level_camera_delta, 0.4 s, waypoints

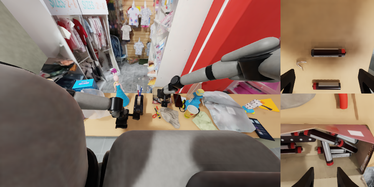R 183 515 452, -3 95 32, -99 -6 10, 26. L -110 537 241, 0 100 0, 0 0 -100, 75. Base. Camera 592, 0 72 70, 100 0 0

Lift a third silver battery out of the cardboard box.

R500506501500500500499 L500500500500500500501 B500500500
